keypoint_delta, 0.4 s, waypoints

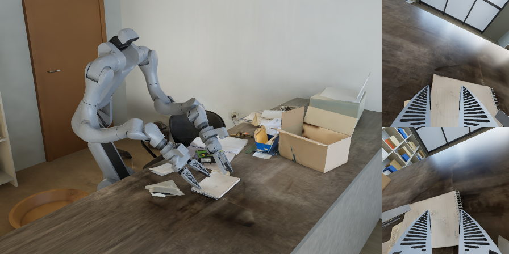R 56 803 1475, 74 65 -19, -54 41 -73, 69. L 179 807 1585, 44 70 -56, -47 -35 -81, 70. Camera 856, 0 34 94, 100 0 0

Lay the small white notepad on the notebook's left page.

R500516499503499501497501495 L502516500502502504498498496
